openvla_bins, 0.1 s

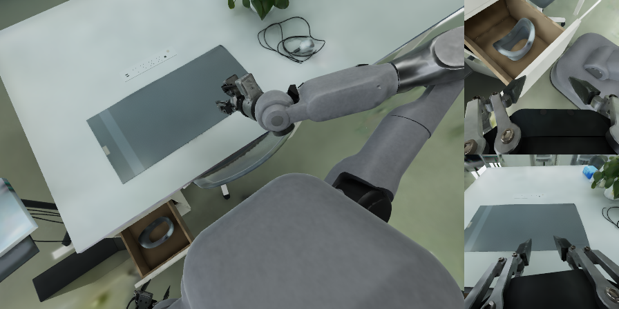R -33 -195 797, -46 -31 83, 74 -65 17, 48. L -303 543 970, 18 -31 93, 97 24 -11, 87. Camera 915, 0 -31 -95

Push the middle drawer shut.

128 128 128 128 128 128 140 128 132 134 128 128 125 255
